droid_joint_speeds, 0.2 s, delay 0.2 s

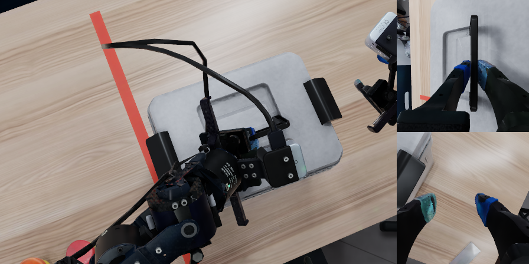R joints 27 94 -61 95 69 13 -16, 288 -327 178, 56 15 -82, 45 -88 14, 44. L joints -38 -10 71 98 -8 -21 52, 264 -133 184, 39 -62 -68, -86 3 -52, 7. Camera 134 -7 817, 25 -10 -96, -37 -93 0

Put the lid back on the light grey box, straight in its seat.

[0.00, 0.00, 0.00, 0.00, 0.00, 0.00, 0.00, 0.53, 0.12, 0.03, -0.06, -0.07, 0.11, -0.05, -0.07, 1.00]
